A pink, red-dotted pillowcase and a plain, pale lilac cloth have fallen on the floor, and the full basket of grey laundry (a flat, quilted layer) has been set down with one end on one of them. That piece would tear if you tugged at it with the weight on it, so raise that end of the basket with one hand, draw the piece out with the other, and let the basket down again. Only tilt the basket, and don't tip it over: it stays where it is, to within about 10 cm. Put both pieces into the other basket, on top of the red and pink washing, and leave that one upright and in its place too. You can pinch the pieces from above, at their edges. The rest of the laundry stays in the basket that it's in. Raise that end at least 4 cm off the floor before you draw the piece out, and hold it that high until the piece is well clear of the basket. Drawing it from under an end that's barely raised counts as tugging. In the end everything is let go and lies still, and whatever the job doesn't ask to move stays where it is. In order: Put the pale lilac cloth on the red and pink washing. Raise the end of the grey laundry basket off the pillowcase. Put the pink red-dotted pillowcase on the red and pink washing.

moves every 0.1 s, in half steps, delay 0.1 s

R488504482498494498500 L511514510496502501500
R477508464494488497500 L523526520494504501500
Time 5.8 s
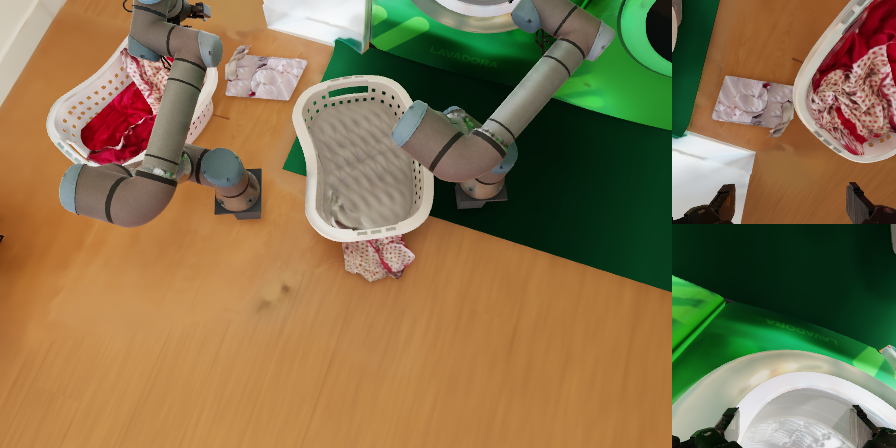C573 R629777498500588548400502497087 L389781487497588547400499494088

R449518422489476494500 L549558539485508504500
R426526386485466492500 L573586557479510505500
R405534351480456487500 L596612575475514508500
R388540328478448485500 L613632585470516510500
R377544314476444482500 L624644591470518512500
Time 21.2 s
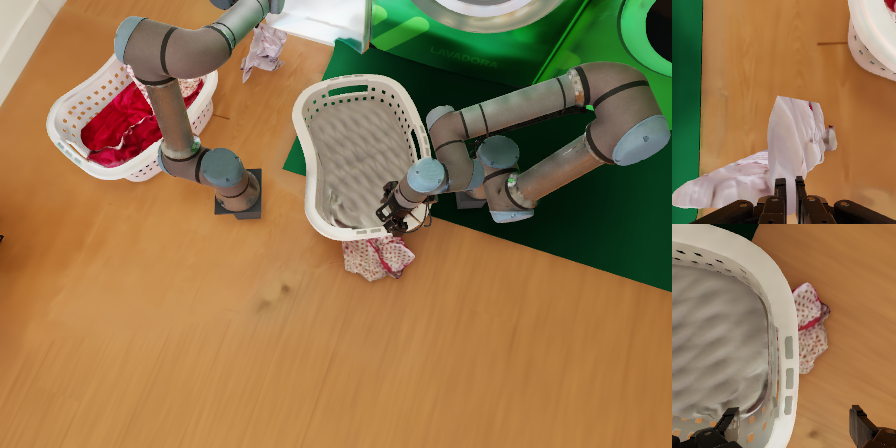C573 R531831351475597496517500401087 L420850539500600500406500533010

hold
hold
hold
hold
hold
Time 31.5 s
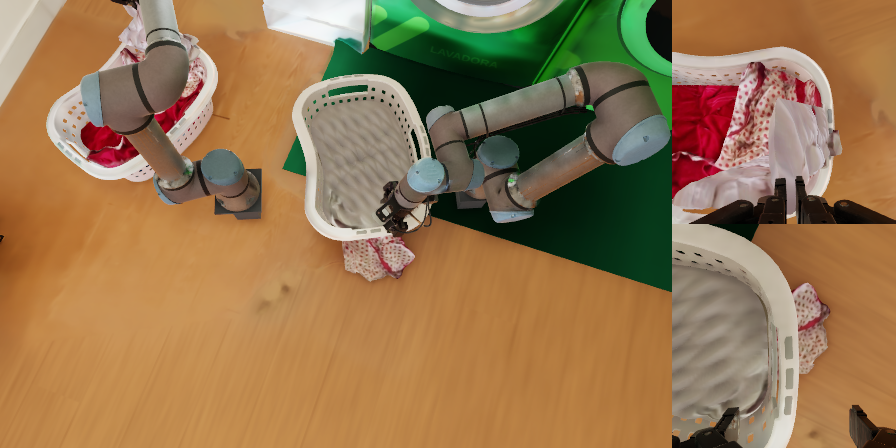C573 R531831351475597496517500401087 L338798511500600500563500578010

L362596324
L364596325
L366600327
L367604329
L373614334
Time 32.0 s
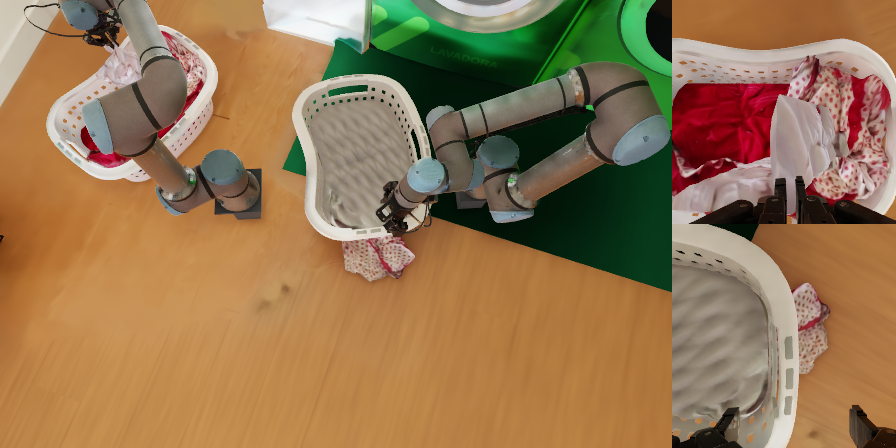C573 R531831351475597496517500401087 L317812485500600500563500578010

L376624338
L383638346
L386648352
L399652364
L409652374
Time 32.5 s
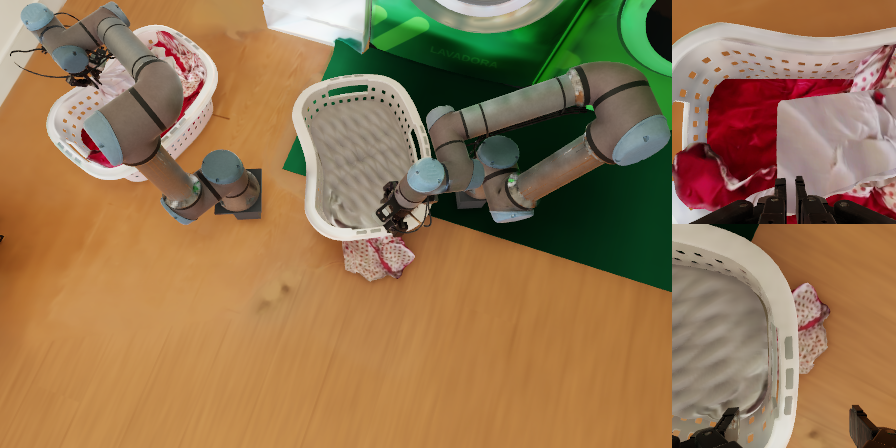C573 R531831351475597496517500401087 L298831462500600500563500578010

L425642390
L439632404
L452612424
L465596438
L476572456
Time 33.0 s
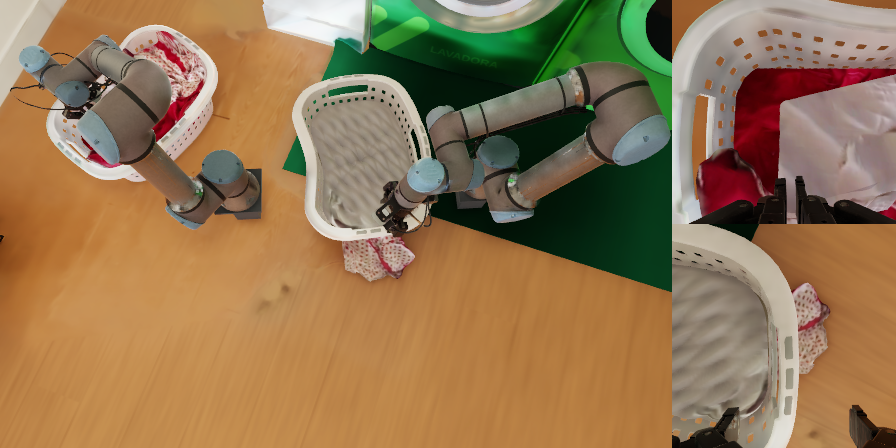C573 R531831351475597496517500401087 L287851446500600500563500578010

L484552469
L491534480500498498536
L496520489500498498536
L497512493500498498536
L499506496500500500536
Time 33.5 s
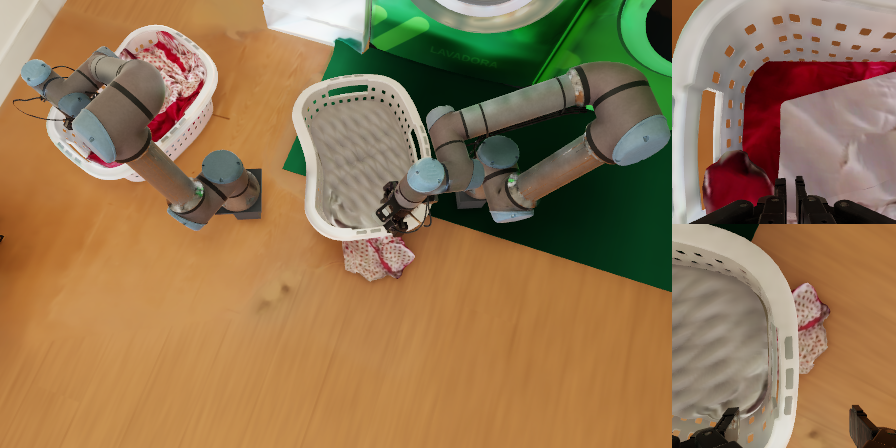C573 R531831351475597496517500401087 L284858442500600500563500578010

L501504496500500500527
L501502496500500500511
L501504496
hold
hold
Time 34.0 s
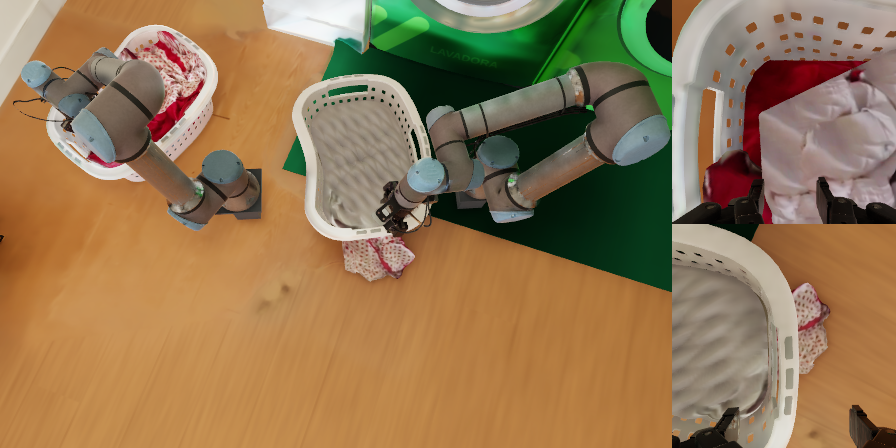C573 R531831351475597496517500401087 L284859442500600500563500578045

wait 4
L500478502
L500456502
L500406502502500498500
L500358502506498499500
L523330479515494492500
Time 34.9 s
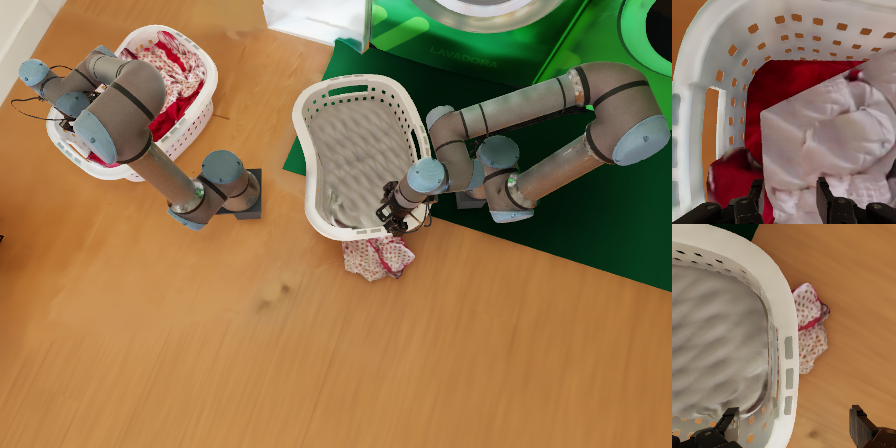C573 R531831351475597496517500401087 L284855441501600500563500578045

L545314458524490485500
L582332423527488478540
L613354393530486474540
L636384370528486472540
L652408356528486472540
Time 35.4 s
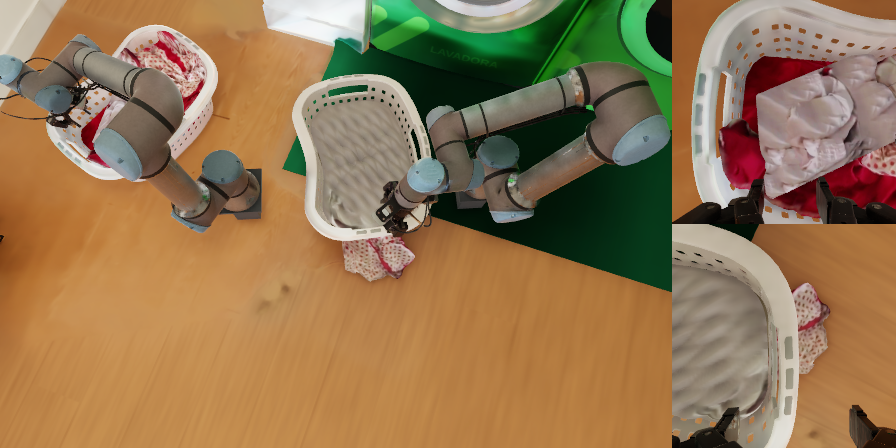C573 R531831351475597496517500401087 L290833435508599509559488580045

L663432350526486472530
L668446347524486471514
L672456345524484473500
L674462345522484475500
L678466348521484479500
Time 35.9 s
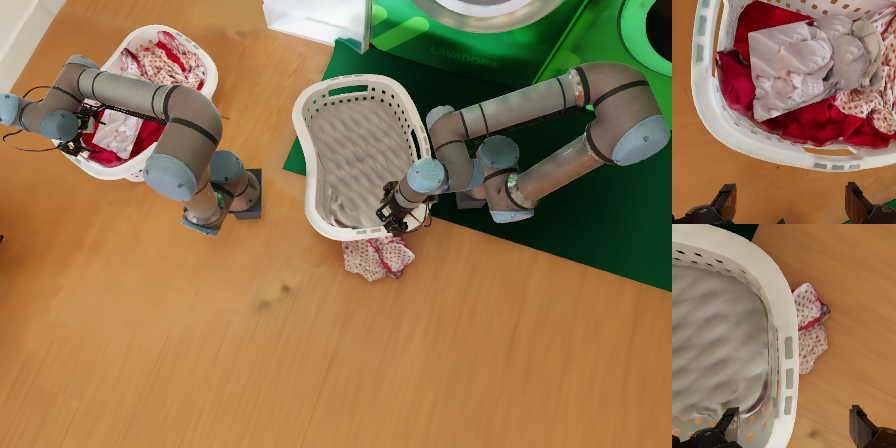C573 R531831351475597496517500401087 L316820411522594525548467581087

L679470350521484481500
L683474353521482483500
L685476355518482484500
L686478357516482486500
L688480360516482488500
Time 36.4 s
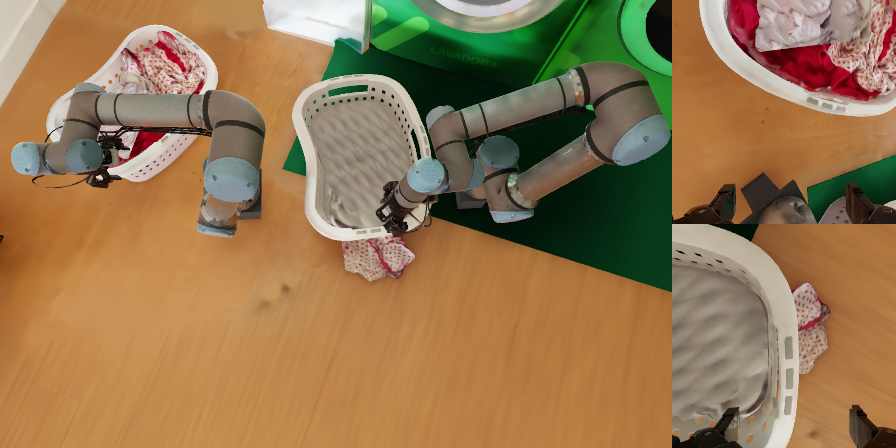C573 R531831351475597496517500401087 L342816387529588537537454581087

L692482364513482492500
L695484367511480492500
L699486371509480493500
L700488376509480495500
L703490382507480495500
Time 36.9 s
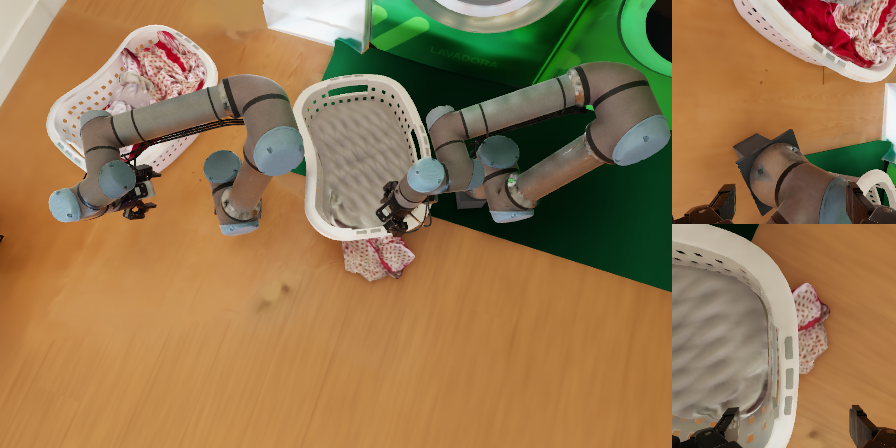C573 R531831351475597496517500401087 L371813366529584545527447581087

L705492384505480497500
L710496391502482498500
L712500393500482498500
L715502398500482498500
L716504402498482500500
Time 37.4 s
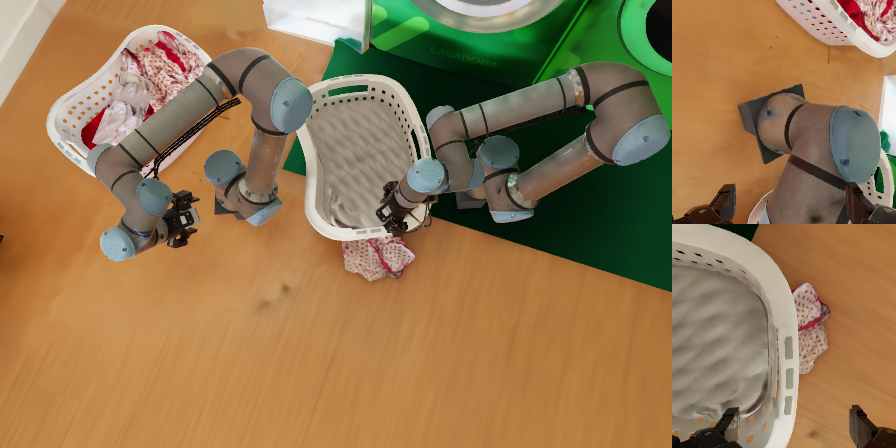C573 R531831351475597496517500401087 L401813348526583550517445582087

L718506404498482500500
L720508407496482499500
L721510409494482501500
L721510411492482501500
L723512413492482501500
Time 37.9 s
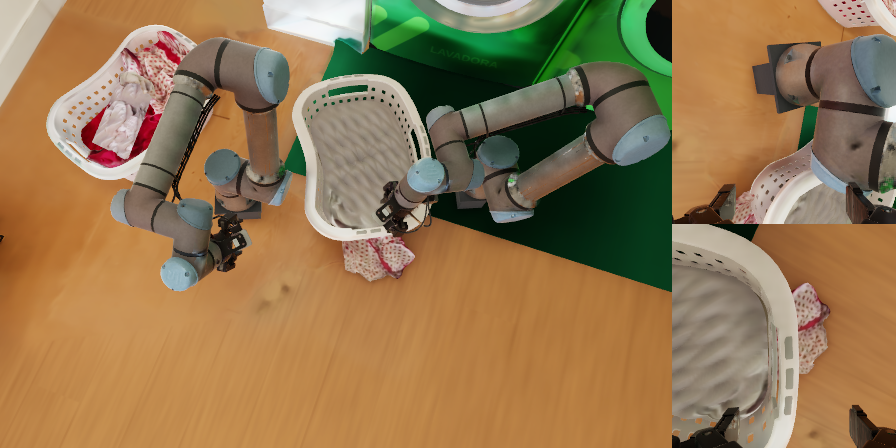C573 R531831351475597496517500401087 L433814333521583551510446584087

L725512415490482503500
L725514415490482503500
L726516418488482502500
L726520420486482502500
L728522422486482502500
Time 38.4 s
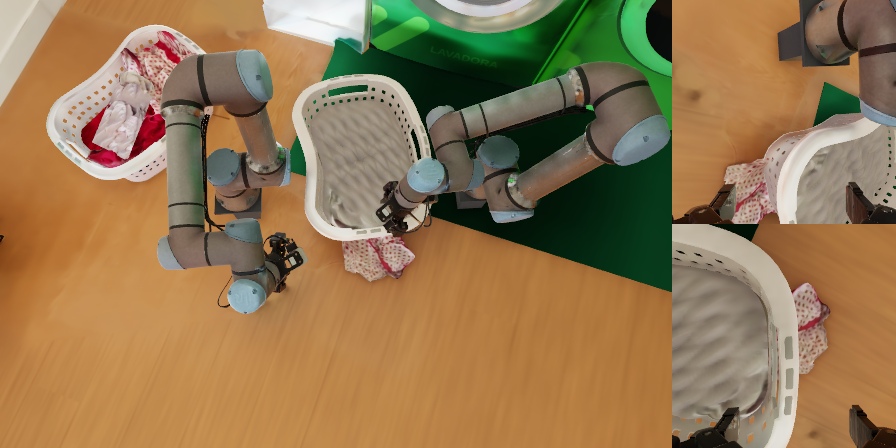C573 R531831351475597496517500401087 L466816320515586548502451587087

L727524424483484504500
L727528424481484503500
L727532428479484503500
L726538430477484503500
L724552436477482505500
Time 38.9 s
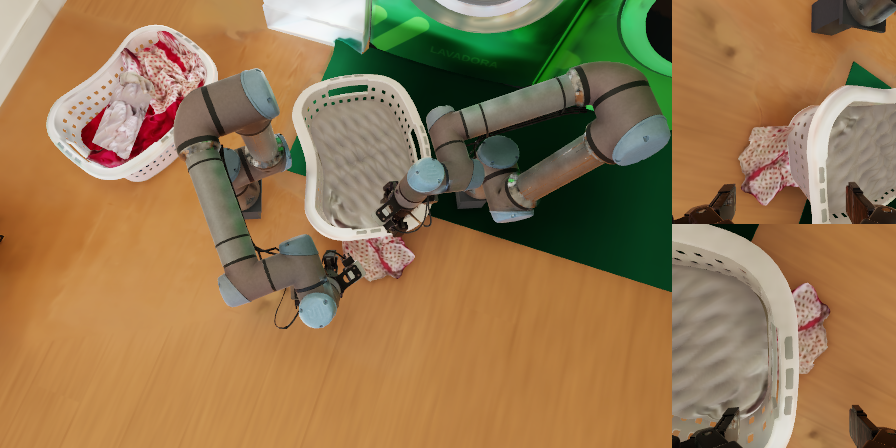C573 R531831351475597496517500401087 L499820308509590542495458591087

L721564439477482505500
L692594459478480509500
L663622477482480514500
L612622496486482514500
L572616508492484515500
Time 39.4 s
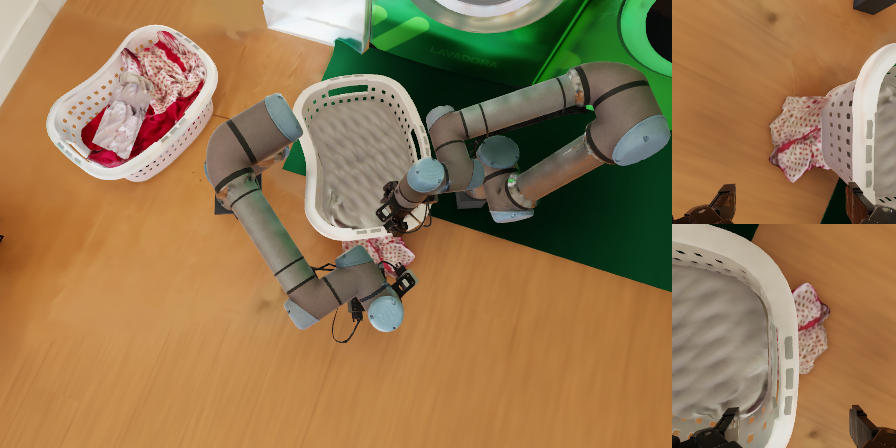C573 R531831351475597496517500401087 L529832300502595532488468594087

L539584510494490511500
L519552509497494508500
L509528505
L504516503
L502508502
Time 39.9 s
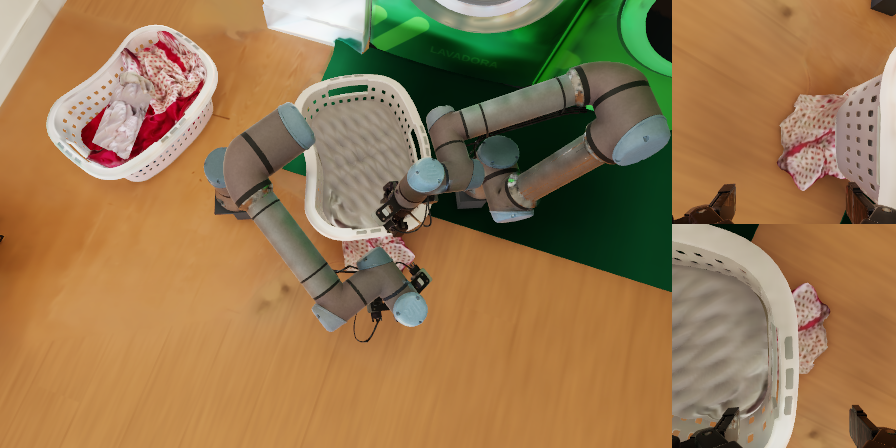C573 R531831351475597496517500401087 L536844301495596529484470594087

hold
hold
hold
hold
hold
R500520500500500500486
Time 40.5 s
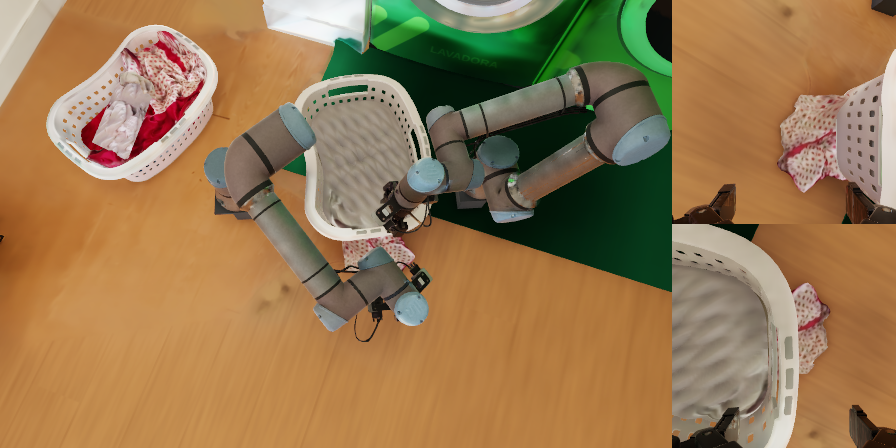C573 R531831351475597496517500401087 L536845301495596529484470594087

R498538500500500500486
R494580501500500500486
R492616501
R486646500500498500495
R482666499
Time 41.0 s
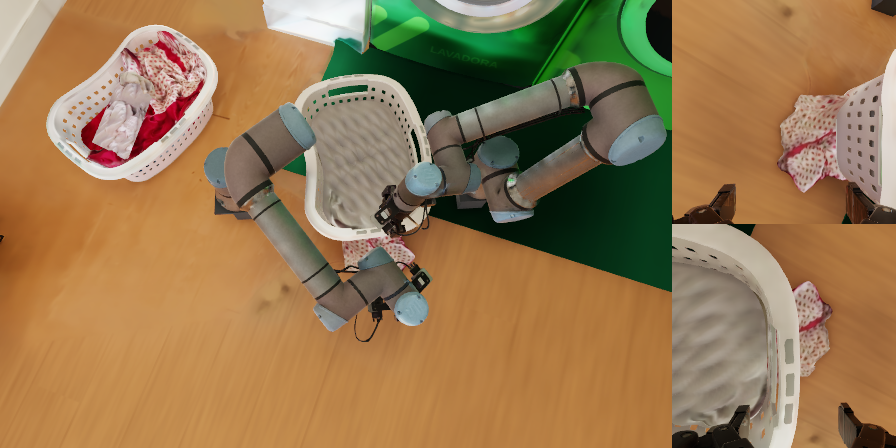C573 R531837351475597496517500401072 L536845301495596529484470594087

R478658499
R476646497
R480618497
R482594497
R488564498500500500460 L497520506500500500473
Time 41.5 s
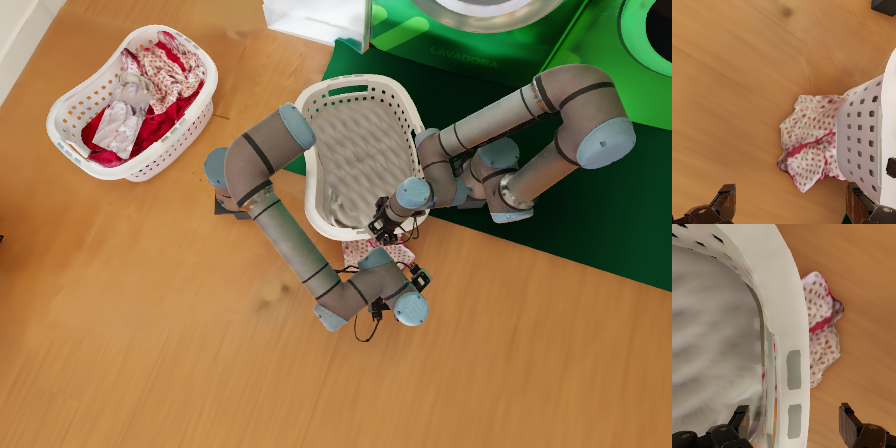C573 R527861351475597496518500402073 L536845301495596529484470594087

R492540499500500500460 L492542513500500500473
R496522499500500500460 L486588526500502500473
R498512502 L480626540
R500508502500500500460 L479658549500504500486
R502504502500500500460 L476680557
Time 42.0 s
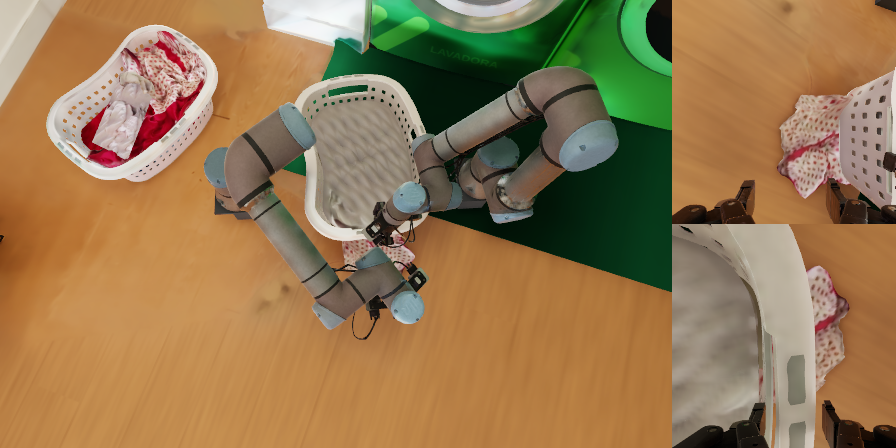C573 R525867351475597496518500402042 L535853304495596529485470594060

R504496501498500498464 L475694563500504500500
R503488505496500497464 L474700565500506500500
R502472512494500497464 L476702567
R499456520490500497490 L476704567
R496440530488500498490 L478704568500504500500
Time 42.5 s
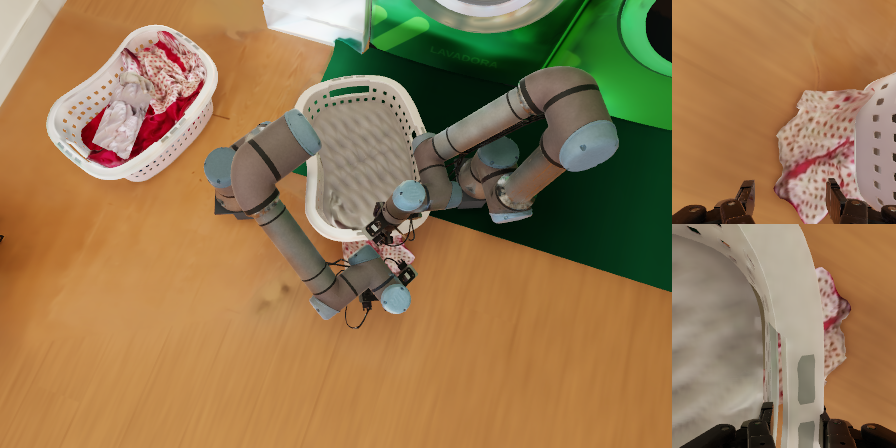C573 R526866351476597494518499402035 L531881312496596529487471595060

R491428535484500498490 L480704566500504500500
R490426539484500498490 L485688562
R490426539484500498490 L488674557
R493438533488500498490 L491640547
R494450527492502499490 L494612540
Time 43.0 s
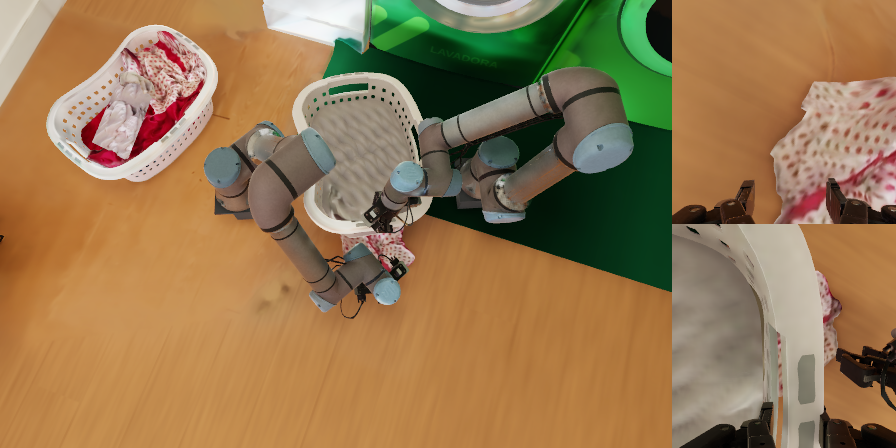C573 R525857356478597487518491402035 L529910321497596529489471595060

R495466518 L496576528502502500460
R496478512 L497548518502502500460
R497484508 L498528512502500500460
R497490504 L499516506
R497492504 L499510504500500500460
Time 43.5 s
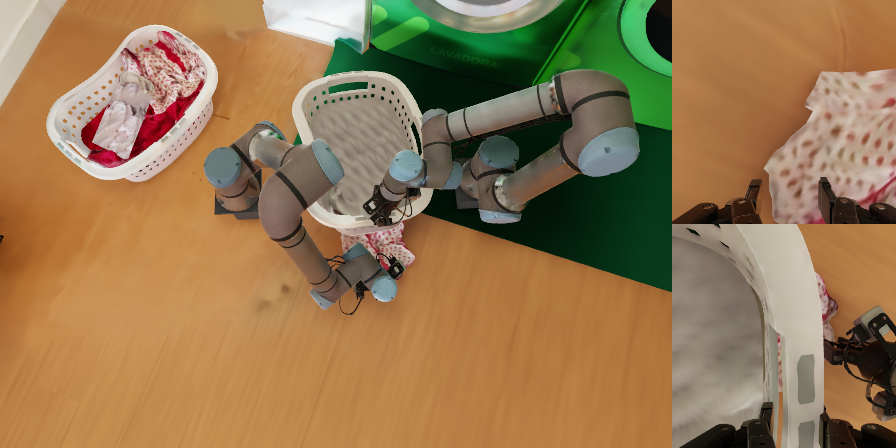C573 R525853358478596484517488402035 L528921325497596529489470595041

R498492502 L499506504500500500468
R498492502 L498504502500500500480
R498492502 L498502502500500500480
R498492502 L498502502500500502487
R498494502 L498498502500500502491
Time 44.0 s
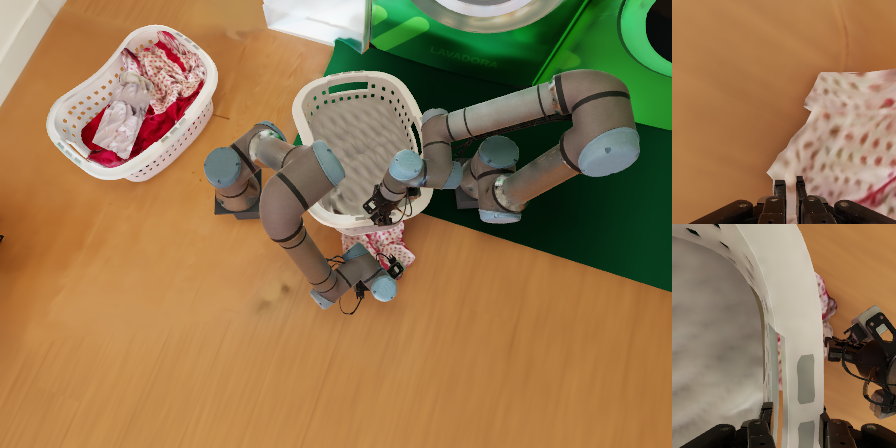C573 R525853358478596484517488402035 L528922325497596529489471595010

R498494502 L498498502500500502491
R498494502 L498496500500500502491
R498494502
R498494502
R498494502
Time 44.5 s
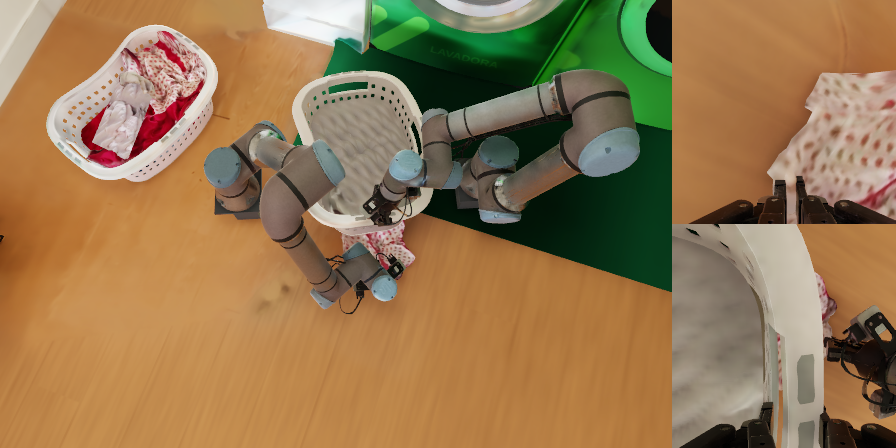C573 R525853358478596484517488402035 L528922325496595530489470595010

R498494502
R498494502 L501492482
R498494502 L503488464
R498494502 L509482425
R498494502 L512476389496500499491
R498494502 L515476353
R498494502 L517476327
R498494502 L519468311494500499491
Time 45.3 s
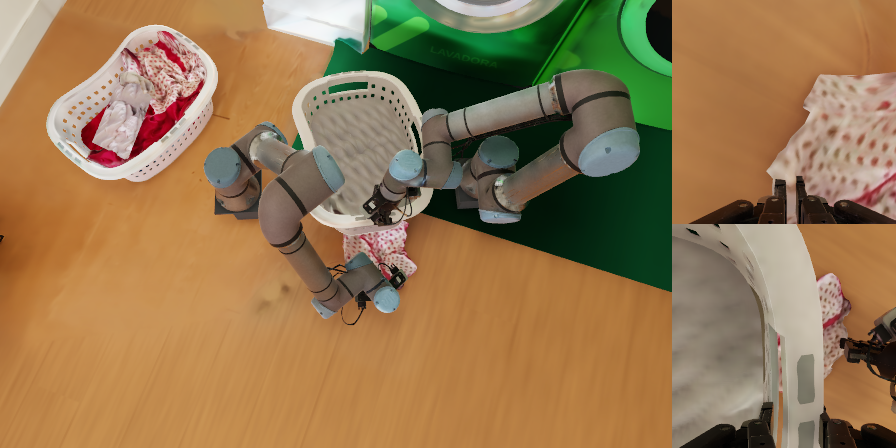C573 R525853358478596484517488402035 L530920314496596529489471595010

R498494502 L519462303
R498494502 L518440305490500499491
R498494502 L517418311488500498491
R498494502 L515390328486500498491
R498494502 L515366344484500498491
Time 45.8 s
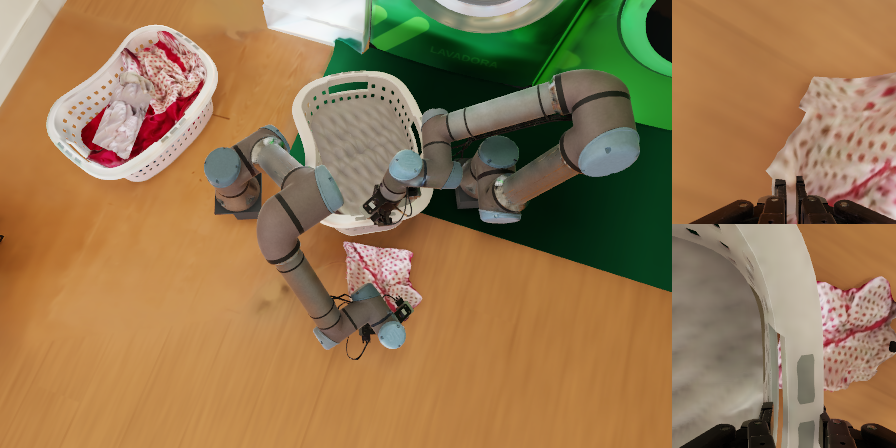C573 R525853358478596484517488402035 L533913286497597525489475596010

R498494502 L511344368482500499491
R498494502 L510322386478500499491
R498494502 L508304420476500497491
R498494502 L504296448474500496491
R498494502 L499296492474500496491
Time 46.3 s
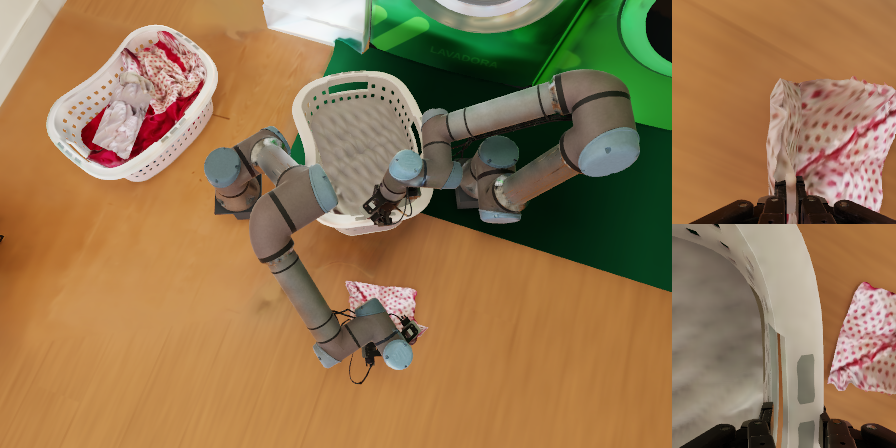C573 R525853358478596484517488402035 L535892267498599516489484598010

R498494502 L494298527474500496491
R498500498 L490322579478500499491
R499508492504500503490 L485344617482500499491
R501530482508500503490 L481380643486500498491
R504550470512500504490 L480410655488500498491
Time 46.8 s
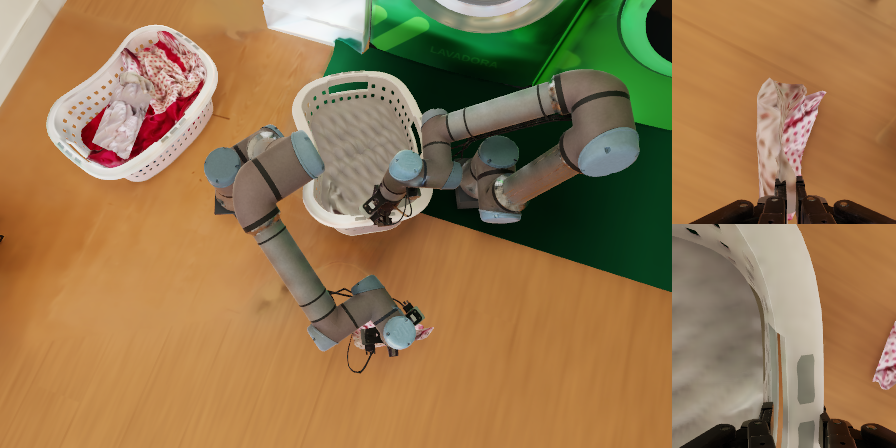C573 R525853358478596485517488402035 L534864273499600505488495599009

R506570460518500505490 L482438639492500499491
R509584455520500505490 L485458619494500499491
R509588455521500505490 L484472581
R508588457521500505490 L485478550
R507576465518500505490 L472476526500496500491
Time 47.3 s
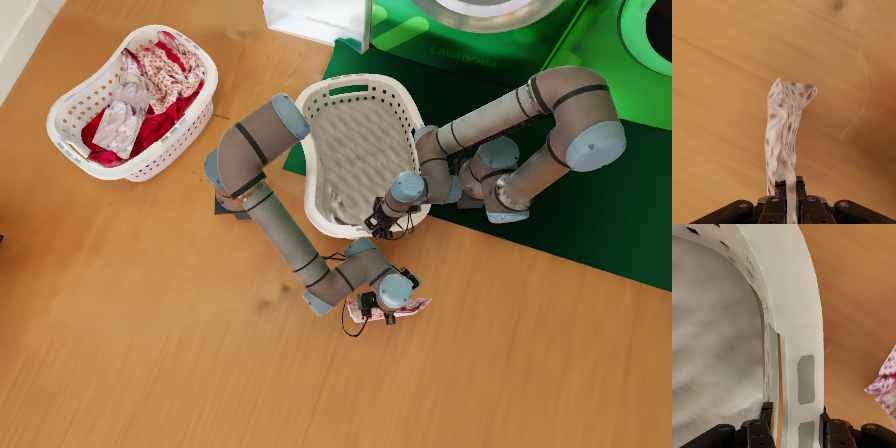C573 R525864352476597493517497402035 L532856292500600501488499599009

R506564471516500504490 L460472512502494498491
R503548478512500502490 L435462505506488499491
R502534484508500501490 L413454501508484499491
R501520490506500501538 L385442501512478498491
R501512494504500501538 L362432502515472496491
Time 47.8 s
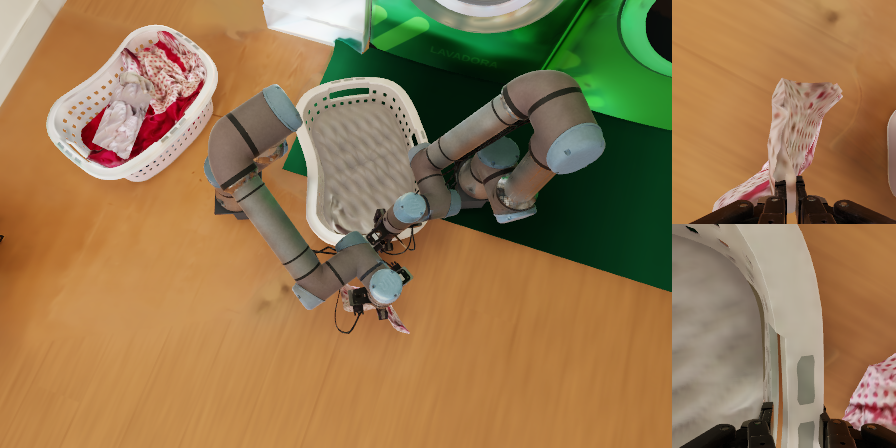C573 R526873348474597500517504402035 L525852294500600503484497599009

R503506496502500500538 L337422507517468494491
R504504499502500498538 L319416510517464492491
R502500498500500500536 L304412512517462492491
R502498500500500500520 L298410515518460490491
R500498500500500500505 L293410518518460490491
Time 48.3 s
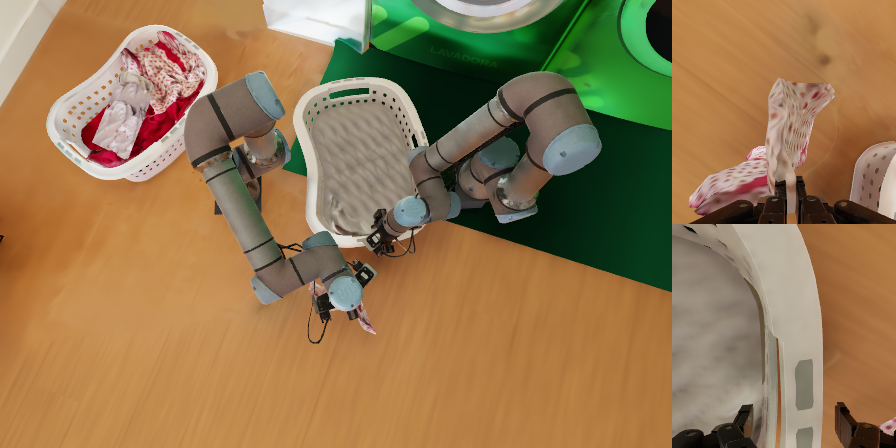C573 R526875348474597501517506402070 L501841295501599512467489594009

L291410520516460488491
L291410522514460488491
L290410524514460486491
L290412526512460486491
L290412528510460485491
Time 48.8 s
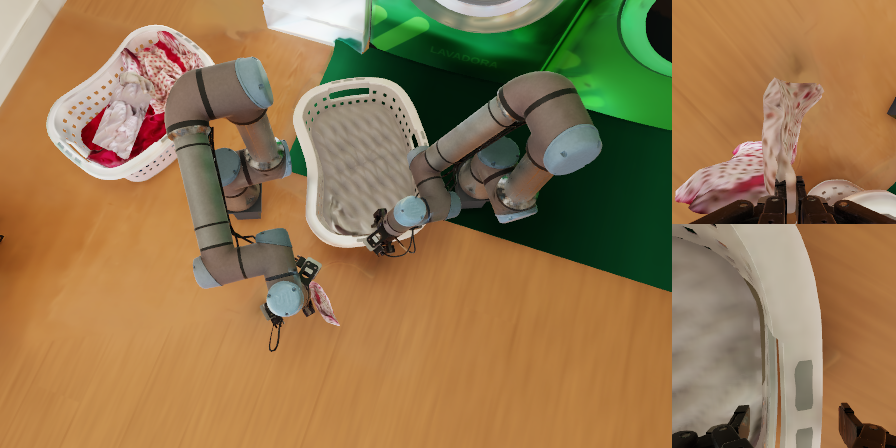C573 R526875348475597501517506402073 L473830297503598520450484585009

L291414532508460485491
L291414534508462485491
L293414536506462485491
L295414537506462485491
L304418540504462486491
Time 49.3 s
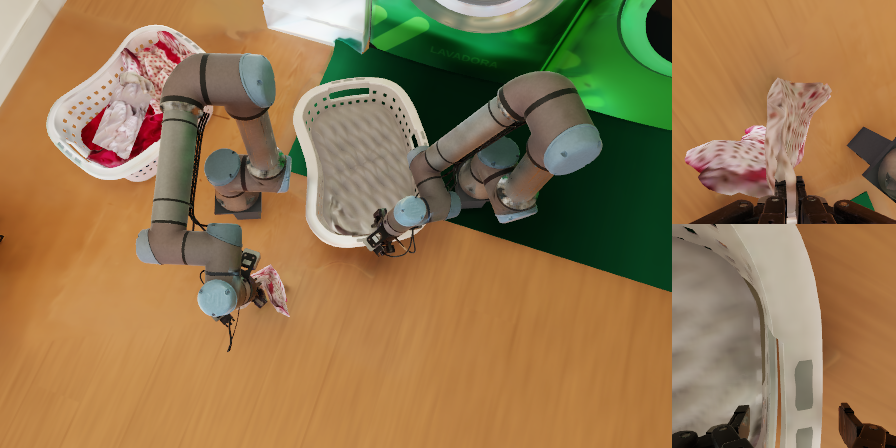C573 R526874348475597501517506402073 L438816301506596527430485570009

L316422542504464486491
L336432541502468488491
L355438539501472490491
L382450535501478492491
L403458530501482494491
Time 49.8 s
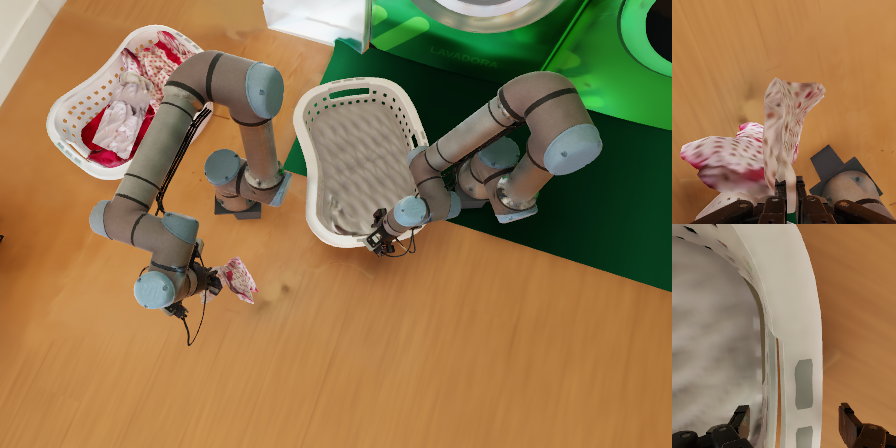C573 R526874348474597501517506402073 L412806306508595530418489556009

L430468524501486496491
L451476517501490496491
L470482512500494498491
L483488508
L491492507
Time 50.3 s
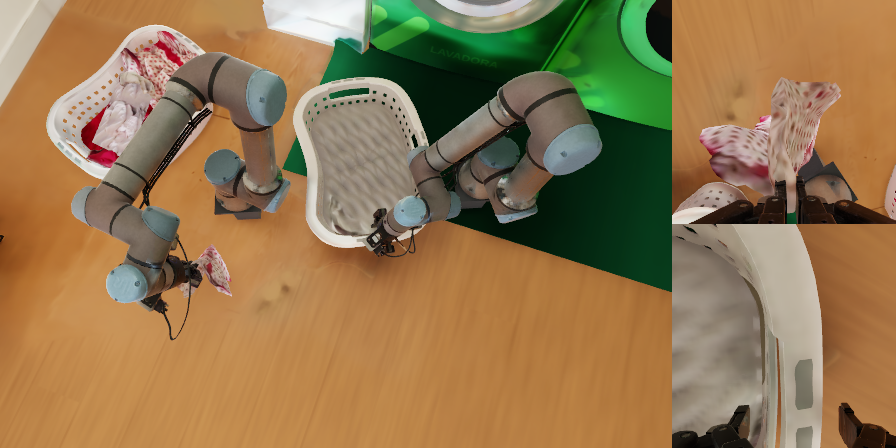C573 R526874348474597501517506402073 L402802309509595531414491551009

L495494505
L497494504
L497494504
L500494502
L500496502
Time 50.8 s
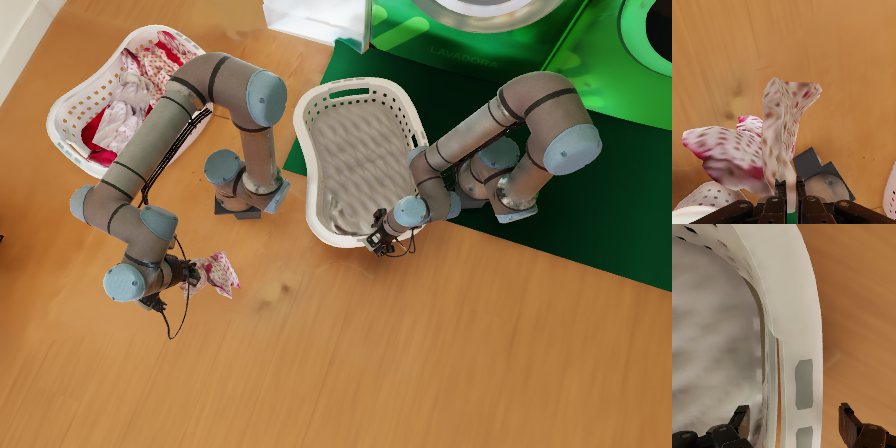C573 R526874348474597501517506402073 L401801310509595531414491550009

hold
hold
hold
hold
hold
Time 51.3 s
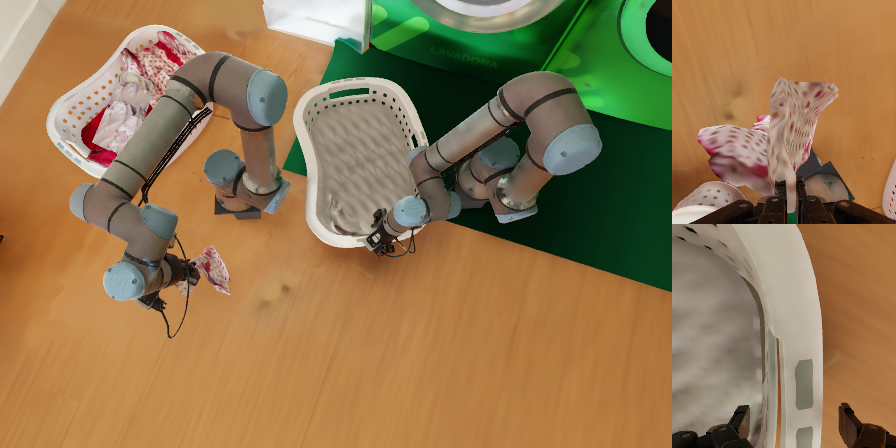C573 R526874348474597501517506402073 L401801310508595531414491550009

hold
hold
hold
hold
hold
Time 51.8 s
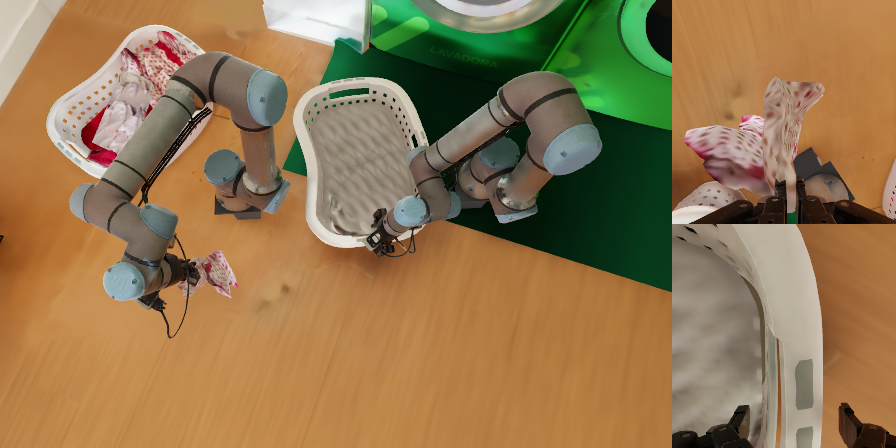C573 R526874348474597501517506402073 L401801310508595531414491550009

hold
hold
hold
hold
hold
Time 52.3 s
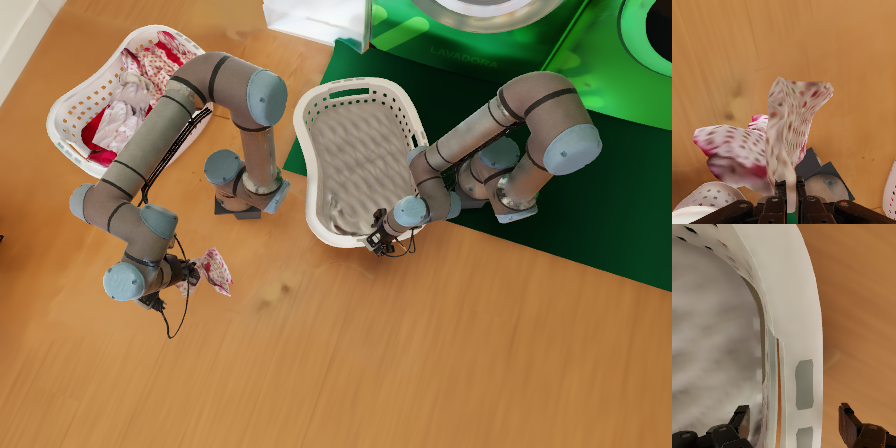C573 R526874348474597501517506402073 L401801310508595531414491550009

hold
hold
hold
hold
hold
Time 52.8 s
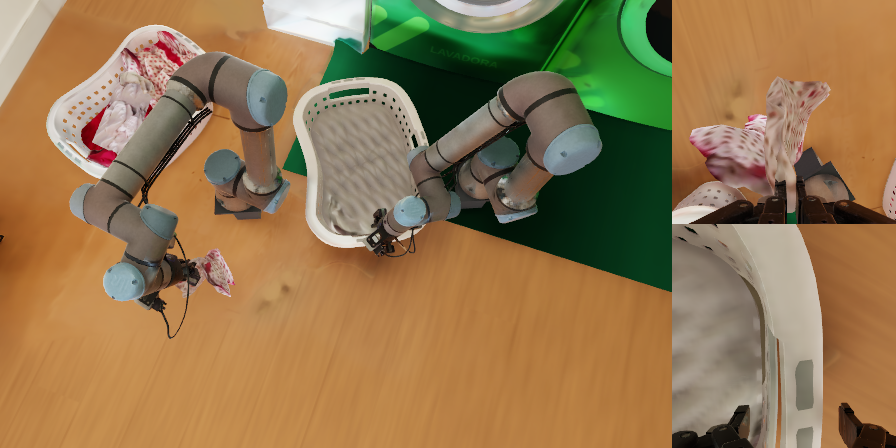C573 R526874348474597501517506402073 L401801310508595531414491550009

hold
hold
hold
hold
hold
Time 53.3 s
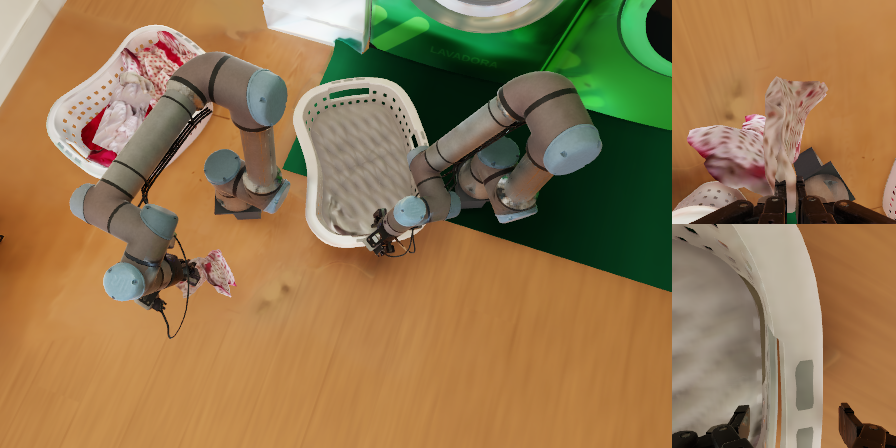C573 R526874348474597501517506402073 L401801310508595531414491550009

hold
hold
hold
hold
hold
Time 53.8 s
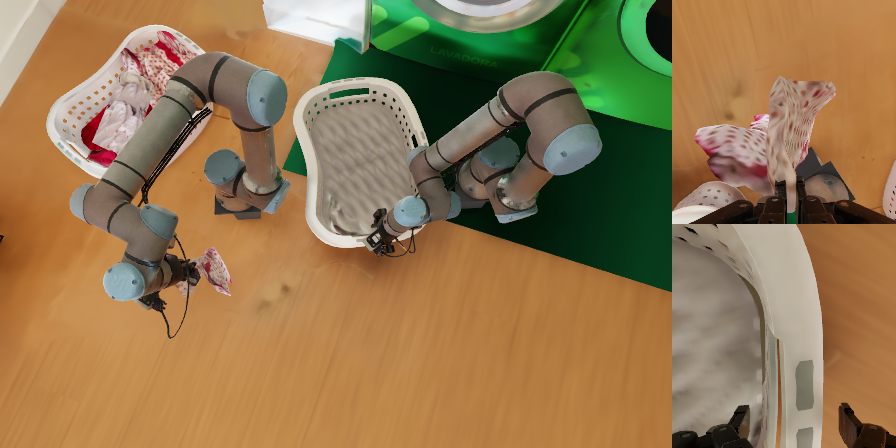C573 R526874348474597501517506402073 L401801310508595531414491550009

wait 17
R504482499 L496498501
R508464499 L492496501
R520428499 L475492506498496498492
R527396498 L458488510498492498491
R522370499 L433480517499488496492
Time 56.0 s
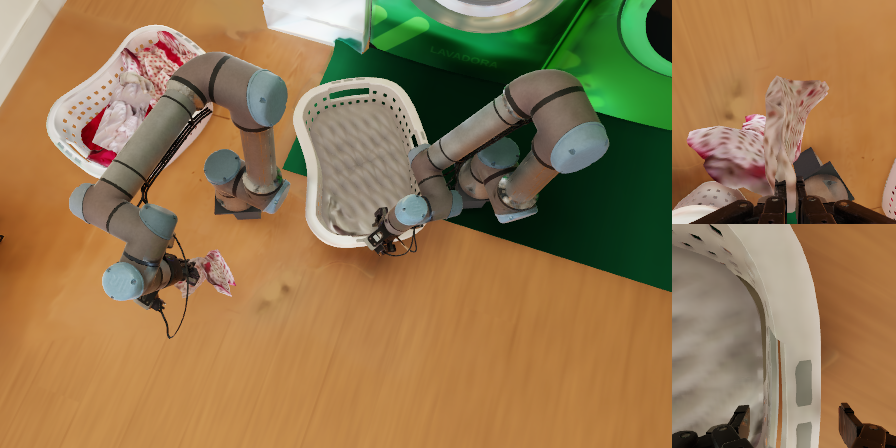C573 R527871348475597501517506402073 L400801310508595531414491550009

R514352498 L414474524499482494491
R500344500 L386468534499478494491
R488342500 L366462545497472492492
R482360501 L342458560497468490492
R480380501 L326454572498464488492
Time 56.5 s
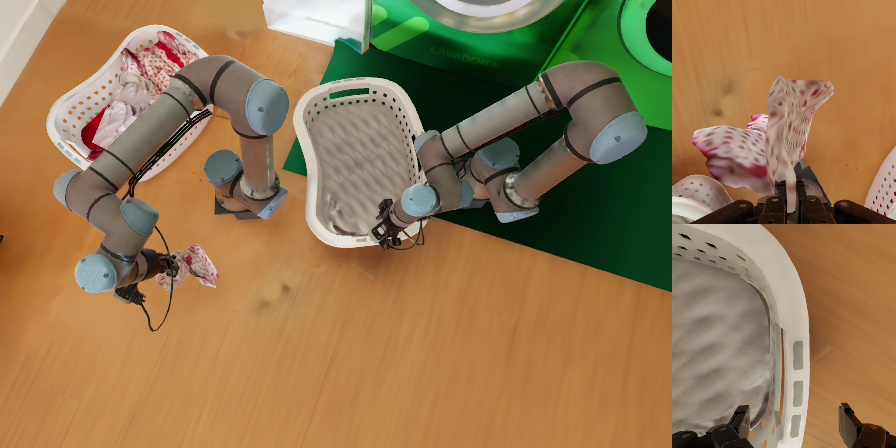C573 R529850347475597501517506402073 L386797314508595531409495541009

R484416502 L316452584496462487492
R490446501 L311452592496460487492
R494470501 L308454599496458487492
R496484499 L307456603496456487491
R498492500 L306458609494456489492
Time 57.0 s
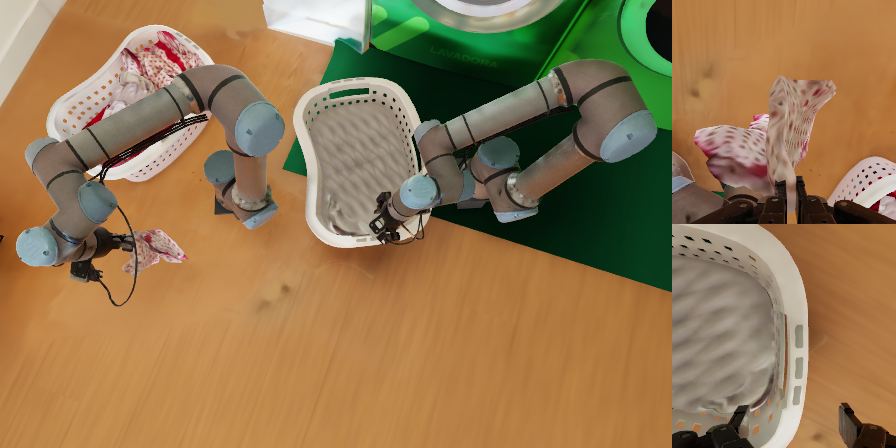C573 R527838348475597501517506402073 L359790326508595531402502522009

R498496500 L306460613494456489492
L303460617491456491492
L303462621491454491492
L302464625489454490492
L301466629489454492492
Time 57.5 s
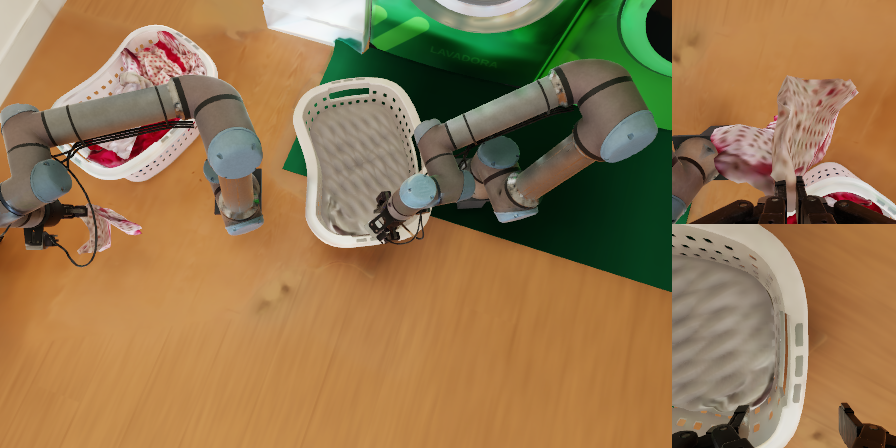C573 R526837348474597501517506402073 L330784342507596529400508499009

L303468633489452494491
L302470637487452494492
L304474641486450496492
L305478645484450498492
L308484650484448498492
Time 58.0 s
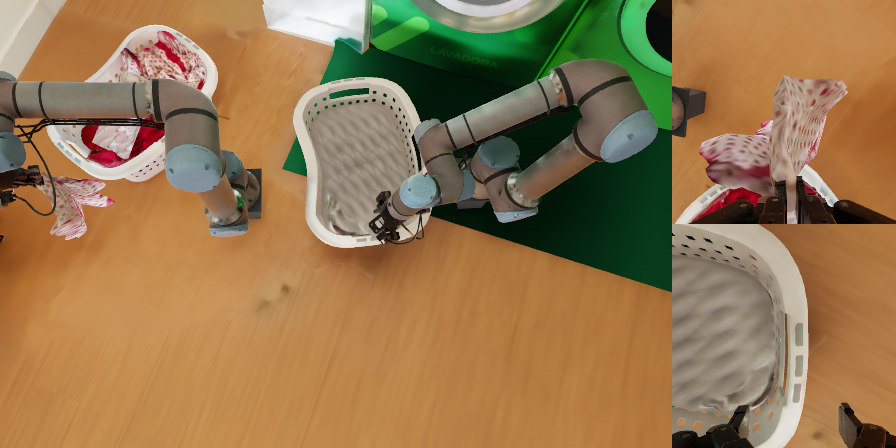C573 R526837348474597501517506402073 L300779362504597524404510473009

L312488654482448499492
L327498661482446499492
L340504667480446499492
L369516675480446499491
L397526681480448497491
